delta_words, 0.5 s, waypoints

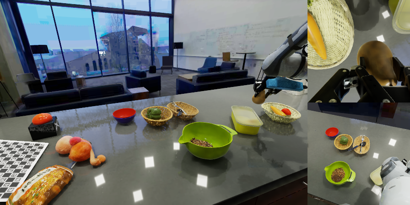R 607 282 814, 2 87 50, -96 -12 25, 47. Camera 416, -1 35 94, 100 4 0

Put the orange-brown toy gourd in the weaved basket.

R right 75 up 4 near 49 tipaway 4 cw 6 tipright 2 close 40
